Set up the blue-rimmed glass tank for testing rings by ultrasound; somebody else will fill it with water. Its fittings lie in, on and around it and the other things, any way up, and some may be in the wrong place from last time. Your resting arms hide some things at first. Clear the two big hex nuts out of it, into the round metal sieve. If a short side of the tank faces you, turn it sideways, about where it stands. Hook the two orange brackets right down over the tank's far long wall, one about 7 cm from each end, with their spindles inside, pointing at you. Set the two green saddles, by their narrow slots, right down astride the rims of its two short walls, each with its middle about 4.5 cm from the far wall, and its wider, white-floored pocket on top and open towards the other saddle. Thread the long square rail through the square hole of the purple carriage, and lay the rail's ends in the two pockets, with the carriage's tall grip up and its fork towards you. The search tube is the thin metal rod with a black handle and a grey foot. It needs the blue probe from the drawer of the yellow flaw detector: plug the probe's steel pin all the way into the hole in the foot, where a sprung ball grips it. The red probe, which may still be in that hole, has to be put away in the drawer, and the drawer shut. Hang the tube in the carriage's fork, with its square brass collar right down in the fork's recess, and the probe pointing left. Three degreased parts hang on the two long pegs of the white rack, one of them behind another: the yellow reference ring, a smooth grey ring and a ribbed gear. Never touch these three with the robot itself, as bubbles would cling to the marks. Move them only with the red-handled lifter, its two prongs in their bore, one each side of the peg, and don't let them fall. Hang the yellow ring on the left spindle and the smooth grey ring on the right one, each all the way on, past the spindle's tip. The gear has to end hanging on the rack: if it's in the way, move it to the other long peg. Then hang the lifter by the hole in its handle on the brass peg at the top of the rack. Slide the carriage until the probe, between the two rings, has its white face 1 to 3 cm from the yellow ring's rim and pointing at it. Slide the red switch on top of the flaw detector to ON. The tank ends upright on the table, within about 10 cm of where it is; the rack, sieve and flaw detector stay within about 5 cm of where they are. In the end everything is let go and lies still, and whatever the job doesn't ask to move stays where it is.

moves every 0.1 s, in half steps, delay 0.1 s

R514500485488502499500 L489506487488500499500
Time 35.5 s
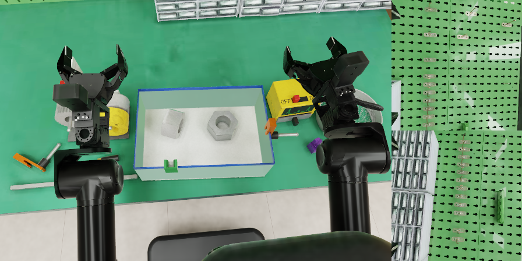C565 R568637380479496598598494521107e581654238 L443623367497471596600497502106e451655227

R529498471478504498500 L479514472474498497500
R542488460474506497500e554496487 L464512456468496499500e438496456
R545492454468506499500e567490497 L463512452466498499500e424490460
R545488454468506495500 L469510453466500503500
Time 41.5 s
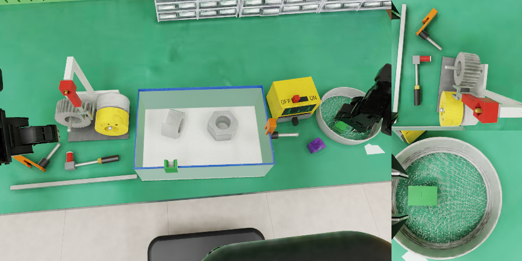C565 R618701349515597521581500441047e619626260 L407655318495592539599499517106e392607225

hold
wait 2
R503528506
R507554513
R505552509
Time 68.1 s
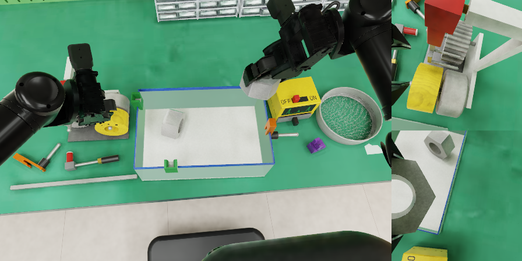C565 R544656359471595510593526525086e590599292 L426675340470592525592521534043e406599258

R535468508492506501490 L462518480504488504500
R547472509496504500490 L462518480504490502500
R556476504494502501490 L448522479508484505500
R583472510496506496490 L437528471508480505500
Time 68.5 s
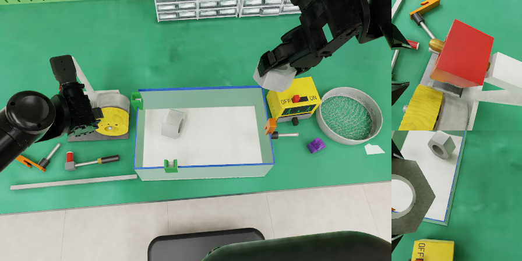C565 R553650360467594504593531520086e592588294 L416679336464590525587522545043e402600252

R555478510499504494490 L464520480504488502500
R554490505 L462518482504488502500
R562498502 L450522481508482501500
R578496502 L434530473508478503500
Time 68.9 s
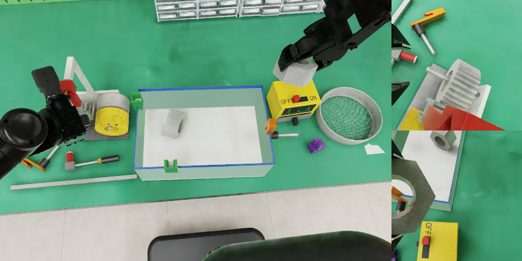C565 R565648361469595504594530519086e595579294 L407683333461588525581520555043e399601247

R550496501 L460520482504488502500
R546506501504498498490 L463522484504488500500
R557514498504496500490 L449526485508482499500
R577520496504498498490 L434532475508478499500
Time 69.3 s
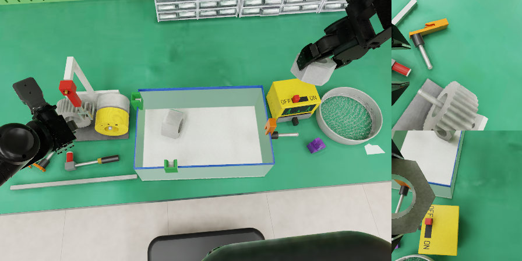C565 R577649362469595506593529520086e601577291 L397687330458587525574517565043e396602242

R547514497 L457520484504486500500
R541520494504496498490e536490482 L459520486504486498500
R551530495508492499490e547494475 L451526489508482497500
R577534490509494493490 L436532479508478497500
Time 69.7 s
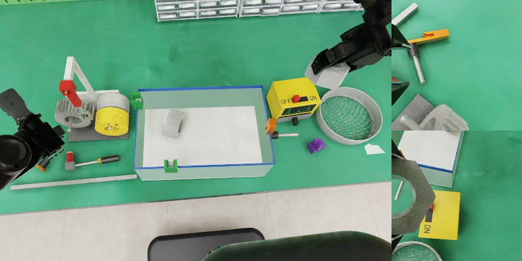C565 R589654362470595510593526525086e610577287 L386693327457587525565511576043e395603239

R547522493504496496490 L461522484504486498500
R537530492506494499490 L461520486504486498500
R543540494510492497490 L453524489509482495500
R562550486510492497490 L442530482508480497500
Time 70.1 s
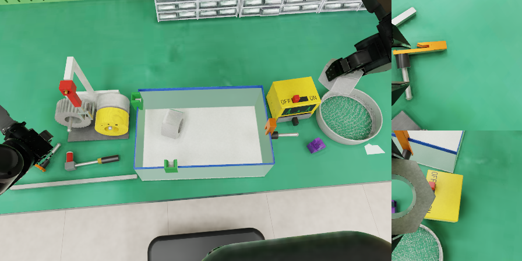C565 R598659361472595515593523530086e618579282 L379697325457587525557505582043e395604237

R537534488506494499490 L459520486504486498500
R536536486506494499490 L471516489504490498500
R539546492512492497490 L470514495506488499500
R554560483511492495490 L465518488504486498500
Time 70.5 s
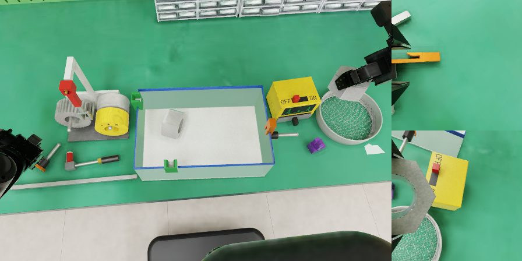C565 R606666361472594522591519537086e625582277 L372700323456586524549501587043e395605236

R534540485504494496490 L479514494502492498500
R531538487506494499490 L494506497
R537546494514490499490
R554562481513490495490
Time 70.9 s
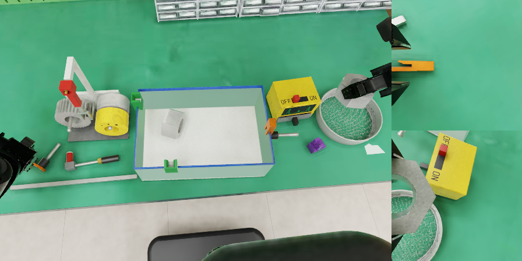C565 R616676360473592529589512544086e630586271 L369701322455586524546499589043e395606236

R534544481504494496490
R530542485506494499490
R537546494512490497490
R554562479511492495490
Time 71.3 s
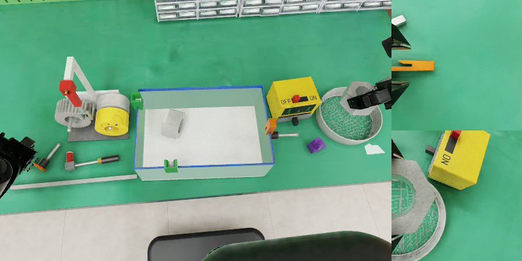C565 R622683359473590534586507550086e633589267 L369702322456586524546499589043e395606236

R536542484506496499490
R532546485504496498490
R533554493510492497490
R538566484508492497490
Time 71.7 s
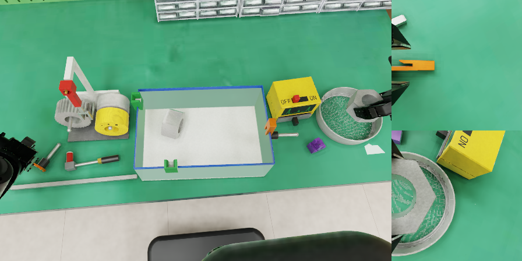C565 R630691358473587541584501554086e634594265 L369702322456586524546499589043e395606236

R522566484
R507562489
R495552493
R497540494498498500490
